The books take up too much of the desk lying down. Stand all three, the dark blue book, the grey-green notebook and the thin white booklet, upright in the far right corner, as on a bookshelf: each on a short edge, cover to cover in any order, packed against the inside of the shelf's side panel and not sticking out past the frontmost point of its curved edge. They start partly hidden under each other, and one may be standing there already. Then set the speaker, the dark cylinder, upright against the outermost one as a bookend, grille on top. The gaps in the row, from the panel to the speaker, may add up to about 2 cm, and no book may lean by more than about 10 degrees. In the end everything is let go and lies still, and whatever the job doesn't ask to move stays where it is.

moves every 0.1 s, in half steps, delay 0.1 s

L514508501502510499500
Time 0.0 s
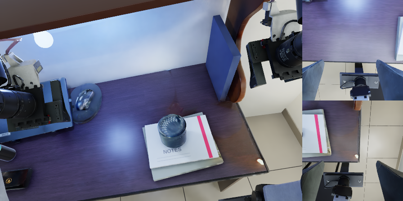C557 R561612329493589545599501513087 L415610309492588547599501516087

L530516505505520495500
L568534508512546491500
L604542512522568485500
L632548509527586480500
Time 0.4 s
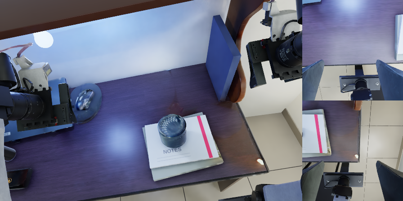C557 R561612329493589545599501513087 L419616311499587549600499505087

L642552509528596478500
L648556508526600475500
L650558509526602475500
L649556506529602474500
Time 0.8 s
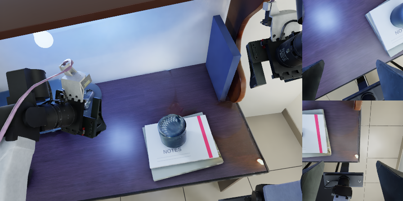C557 R561612329493589545599501513087 L443628314535578552589491455087

L649554503531602472500
L648552500531602472500
L646554500529604472500
L630552498524594475500
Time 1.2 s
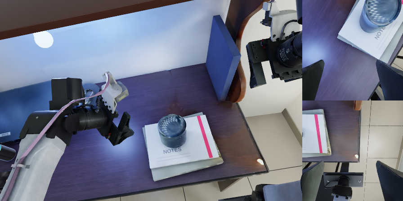C557 R561612329493589545599501513087 L465638317566565536554492416087

L614546496522584476500
L585524496521564480500
L563512494519548482500
L538496497516530485500
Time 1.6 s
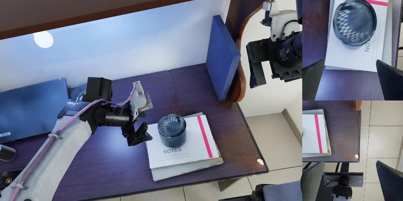C557 R561612329493589545599501513087 L479647317580559515522494403087

L525490498511518488500
L517490498509512490500
L515492497506510491500
L515492497504508491500
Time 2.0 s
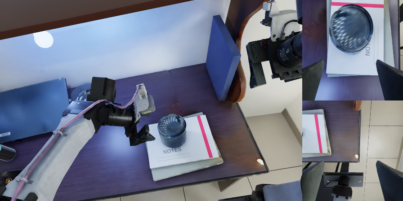C557 R561612329493589545599501513087 L480646317581557513518497402087

L513494497504508493500
L511496496501506494500
L507498496
L505500497
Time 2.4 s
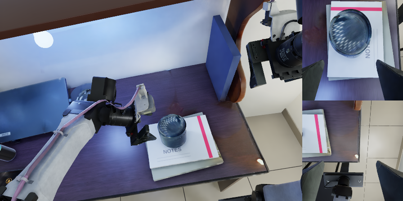C557 R561612329493589545599501513087 L482645317583554512515499401087

hold
hold
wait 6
L498512501
L498522501
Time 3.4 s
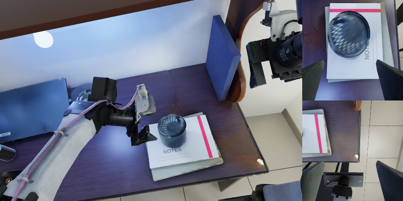C557 R561612329493589544599501513087 L482645317584553511514499401087

L498548501498502500500
L497568503
L500578502496504501500
L504574501498506501500
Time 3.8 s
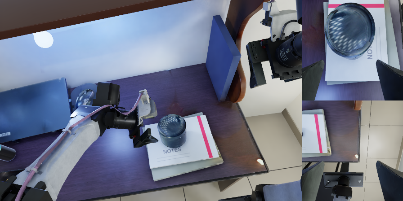C557 R561612329493589544599501513087 L482656317584554510513498401087

L516552504
L526534504
L536516502
L539508501
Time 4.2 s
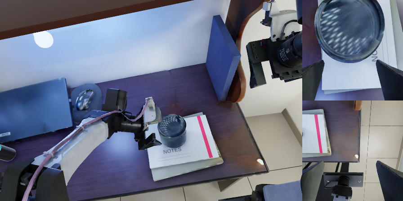C557 R561612329493589544599501513087 L486663319584553508510501400087

L535506500493496503500
L528508503491494504500
L516508504493492504500
L509504506495492505500
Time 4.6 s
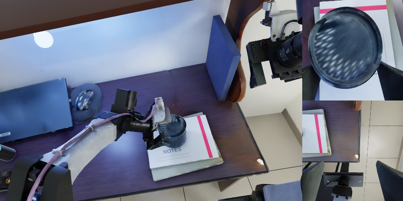C557 R561612329493589544599501513087 L492663318585552506508500400087

L503502507495494503500
L499502506497494503500
L499500506
L499500506
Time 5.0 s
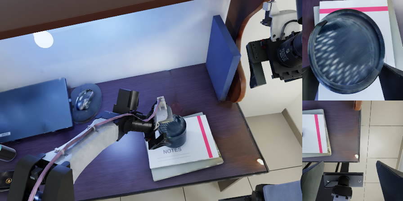C557 R561612329493589544599501513087 L493664318585553507509498400087

L499500506
L499500506
L499500506
L499498506
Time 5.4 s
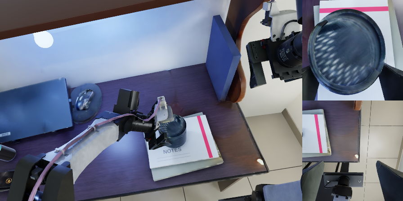C557 R561612329493589544599501513087 L493664318584553507510498401087

L499498504
L499496504
L499496504
L501496502
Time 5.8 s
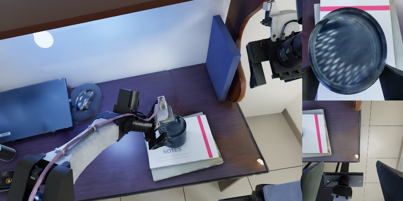C557 R561612329493589544599501513087 L493664319584554508511498401087

L501496502
L501496502
L501496502
L501496502
L501496502
L501496502
L501496502
L500496502
L500496502
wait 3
L500498500500500500481
L500498500500500500481
L500498502500500500485
L500498502500500500485
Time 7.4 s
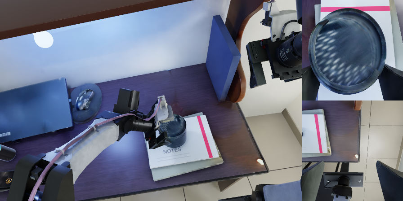C557 R561612329493589544599501513087 L493664319584554508511498401085

L500498502500500500485
L500486500
L500476500
L500446500
L501416502
L480398506508494494490
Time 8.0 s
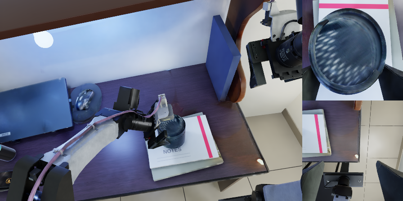C557 R561612329493589544599501513087 L492663318582557506513493401085

L461388507514488491490
L409406503514472491490
L370428502512458493490
L347448495508450494490
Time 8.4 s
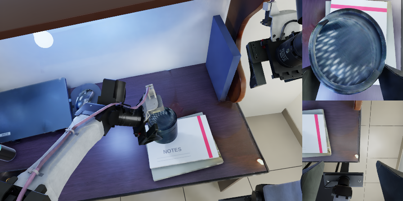C557 R561612329493589544599501513087 L479647320580556522528498404085

L344470482503452495490
L349478479501454494490
L350476481505456495490
L354472482508456494490
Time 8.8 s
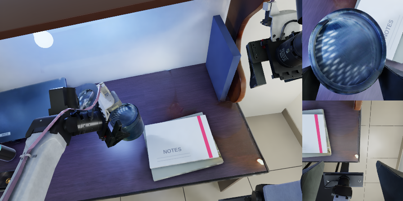C557 R561612329493589544599501513087 L452644319569558544556496417085

L357466487512458495490
L358456491515458495490
L356446499517460498490
L354450502517460498490
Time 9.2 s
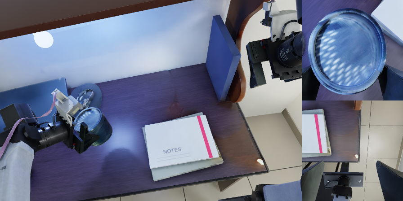C557 R561612329493589544599501513087 L421640315549559565581497442085

L354458502513458497490
L373466499512462495490
L389466498510468494490
L425472503510478494490
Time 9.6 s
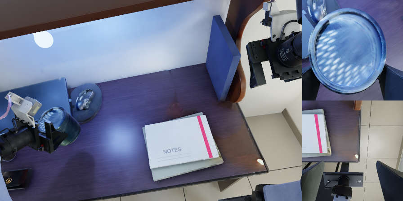C557 R561612329493589544599501513087 L398636315531558575592499462085

L450476504510484494490
L480482506510492494490
L490482506509496496490
L498484508507500496490
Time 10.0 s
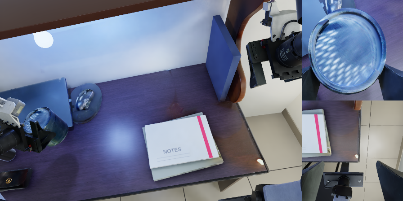C557 R561612329493589544599501513087 L390635314525557578596499471085

L498484508509500496490
L499484506509500496490
L501486506507500496490
L503486507507502496490
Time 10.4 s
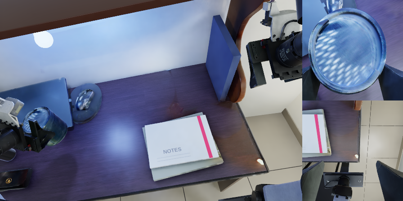C557 R561612329493589544599501513087 L389635314524557579596499472085

L503488507507502497490
L501492504
L502496500
hold
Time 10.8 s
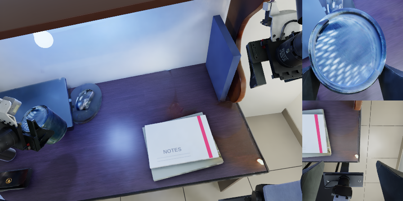C557 R561612329493589544599501513087 L390633315525554580596498471085

hold
hold
hold
R488508497499494498500
R477514494499488498500
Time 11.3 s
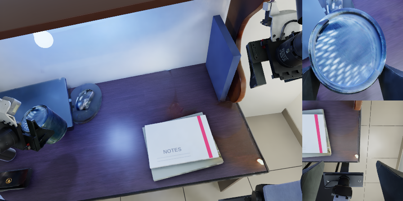C557 R561612329493589544599501513087 L390633315526554580596498471085

R446534487497472493500
R418544481498458491500
R390558468497442487500
R377568465495434485500
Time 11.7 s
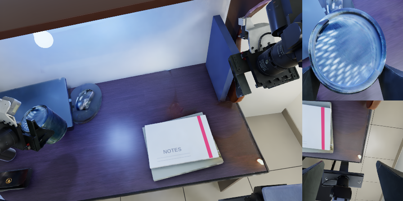C557 R551620328488591539596500529087 L390633315526554580596498471085

R370576461494430482500
R371580463494430482500
R374580466494430482500
R374586468492430480500
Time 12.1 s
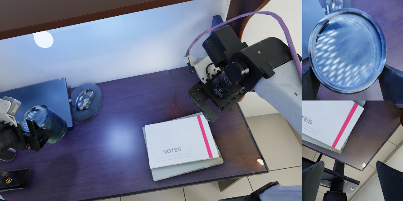C557 R527633321481594529576496565087 L390633315526554580596498471085

R374592470492432480500
R372592470492432480500
R374590468492434482500
R374588470494434482500
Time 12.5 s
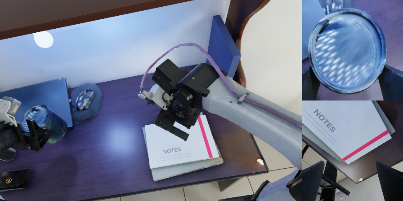C557 R504648315481597515545495589087 L390633315526554580596498471085

R368580475495436486500
R361568479497438493500
R361564481497440495500
R363564480497442495500
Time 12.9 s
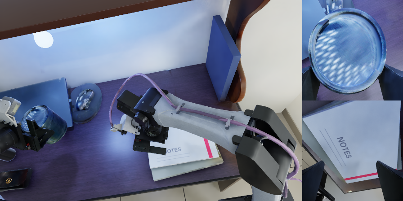C557 R481666309490599504509497600087 L390633315526554580596498471085

R378556479497448497500
R398548478494456499500
R426528484496468501500
R443516491497476503500
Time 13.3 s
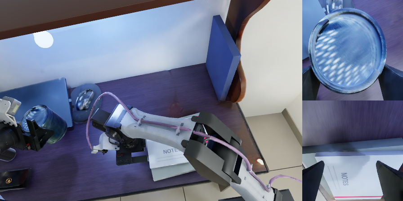C557 R466675306493600500488500599087 L390633315526554580596498471085

R463504493497484503500
R475500494497488503500
R481500495497492503500
R481500493497494503500
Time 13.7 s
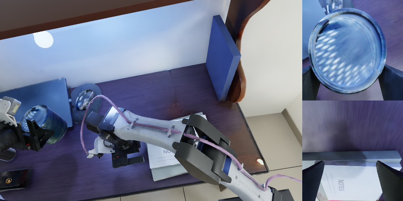C557 R462676306494600498481500598087 L390633315526554580596498471085

R483500494497496503500
R483502494499496504500
R487502493
R491500494
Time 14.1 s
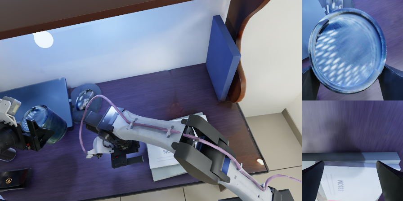C557 R461676305493600498480501598087 L390633315525554580596498471085

R492500498
R493500503
R495500503
hold
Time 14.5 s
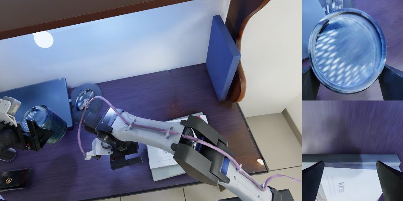C557 R460676305492600497479501598087 L390633315525554580596498471085

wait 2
R506510499500500498500
R510520500
R525540498500500492500
R547558495499500485500
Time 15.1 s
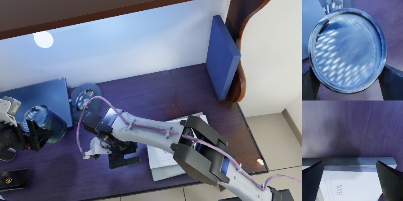C557 R459677306490599499479499598087 L390633315525554580596498471085

R567550502500502482500
R580532511503504480500
R593510522505506479500
R603490535509510480500
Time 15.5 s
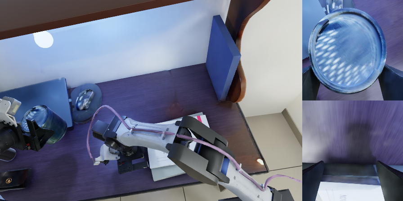C557 R465687303497600496478503598087 L390633315525554580596498471085

R623482544509516478500
R651484550511520472500
R661484548513522472500
R663484543512522476500
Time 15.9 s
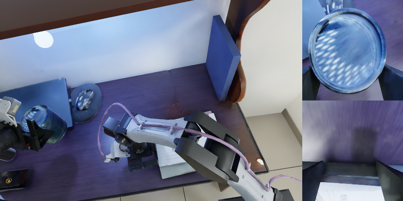C557 R477687306502600495481505598087 L390633315525554580596498471085

R660482534511518480500
R660484528510516482500
R662486520510512484500
R659486515510510484500
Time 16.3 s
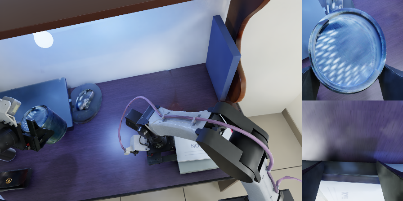C557 R497686309503600497488504599087 L390633315525554580596498471085

R650486509508506483500
R638488506508504483500
R614490506508504483500
R596492504506504483500
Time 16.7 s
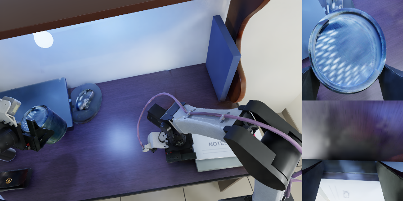C557 R511685310503600497490503599087 L390633315525554580596498471085

R575494503506504483500
R567494502507504481500
R543494502505502489500
R524494502505502497500
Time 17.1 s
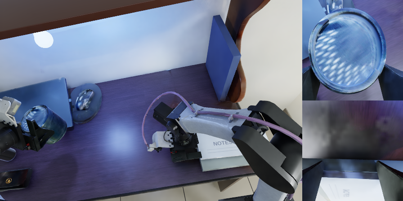C557 R513685310503600497489503599087 L390633315525554580596498471085

R524494502
R529494501
R529494501
R529494501
R529494501
R529494501
R527494500
R524496502503502495500
R522498503501502494500
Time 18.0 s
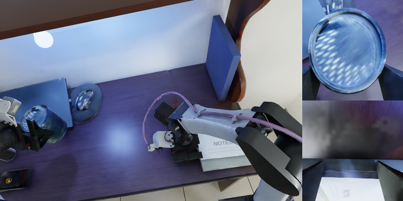C557 R514685310501600498489502599087 L390633315525554580596498471085

R518498502501502494500
R514500503501502494500
R512500501501502494500
R512500501501502494500
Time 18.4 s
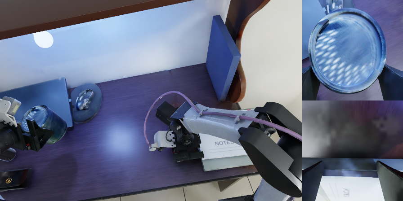C557 R515685310501600498489502599087 L390633315525554580596498471085

R500494500501502494500
R488486499
R465458500
R440432500
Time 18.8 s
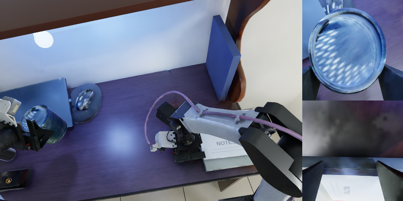C557 R517682309506600497489504599087 L390633315525554580596498471085

R438396508506506508500
R439374506505506515500
R470388507507524530500
R491410510512540544500
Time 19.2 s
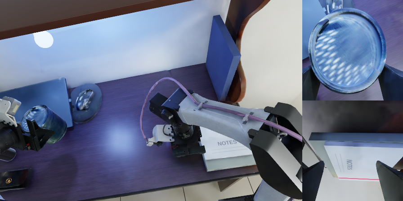C557 R517667310513599498493503600087 L390633315525554580596498471085

R529440509510562552500
R555466501506574555500
R563486494501580558494
R557488495502580560494
